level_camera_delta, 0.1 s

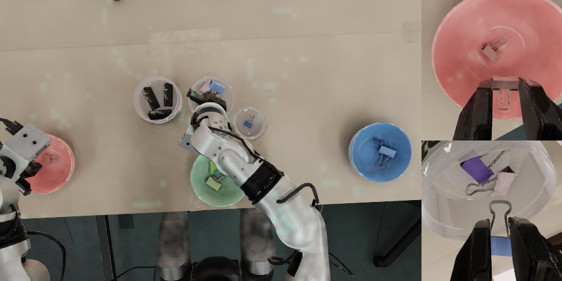R -2 649 74, 1 88 47, -86 -23 45, 12. L -362 632 -61, 0 100 -1, 76 -1 -65, 18. Camera 722, -1 100 -2, 100 1 0

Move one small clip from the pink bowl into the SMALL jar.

R501500500500500500515 L500500500500500500482
